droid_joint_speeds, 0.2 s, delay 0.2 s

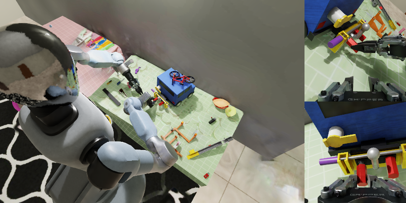R joints -25 79 -45 85 82 4 69, 532 67 46, 73 5 -69, -15 -96 -23, 19. L joints 0 -49 65 -44 -67 9 73, 499 170 65, -8 -85 -53, -79 -27 55, 27. Camera -15 -393 1122, 41 36 -84, 67 -75 0

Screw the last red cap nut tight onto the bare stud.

[-0.23, -0.27, 0.16, 0.11, 0.13, 0.33, -0.73, 0.93, 0.00, 0.00, 0.00, 0.00, 0.00, 0.00, 0.00, 0.74]
